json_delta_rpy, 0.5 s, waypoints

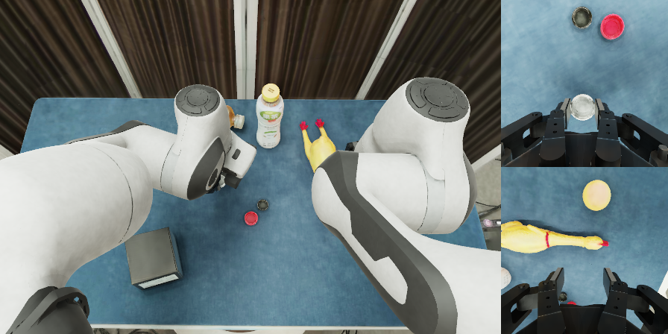R 442 -224 197, 0 3 -100, -97 -24 -1, 47. L 517 49 60, -2 -2 -100, -90 44 1, 29. Camera 210 -29 873, 38 1 -92, 1 -100 0

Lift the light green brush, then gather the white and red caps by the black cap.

{"right": {"position": {"x": 0.5, "y": -7.5, "z": -0.2}, "rotation": {"roll": -1.5, "pitch": 0.5, "yaw": 0.5}, "grip": 0.55}, "left": {"position": {"x": -20.3, "y": -55.8, "z": -6.7}, "rotation": {"roll": 1.0, "pitch": -1.2, "yaw": 0.8}, "grip": 0.00}}
